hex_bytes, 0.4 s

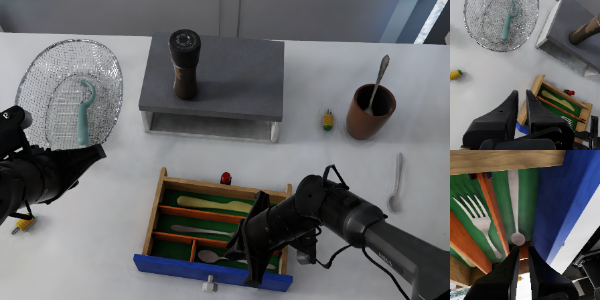R 37 789 238, -53 84 -10, -14 -21 -97, 12. L -211 614 304, 11 84 54, 90 -32 31, 11. Camera 861, 2 87 48, 100 -3 0

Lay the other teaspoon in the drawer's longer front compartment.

8956A162A8858AA5A4E51800800800800800800E4F
